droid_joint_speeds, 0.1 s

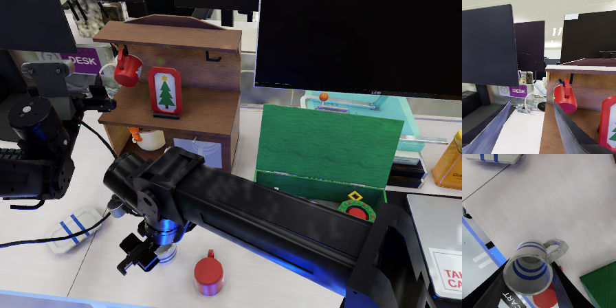R joints 63 132 119 -61 2 4, 242 151 79, 14 23 -96, 85 -53 -1, 54. L joints 6 101 48 61 -2 0, 497 367 244, 98 15 15, 15 -99 0, 73. Camera -17 -6 607, 68 8 -72, 12 -99 0

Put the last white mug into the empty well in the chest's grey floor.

[-0.20, -0.26, -0.03, -0.21, -0.01, -0.10, 0.51, -0.23, -0.45, -0.16, -0.72, -0.20, -0.02, 0.15]
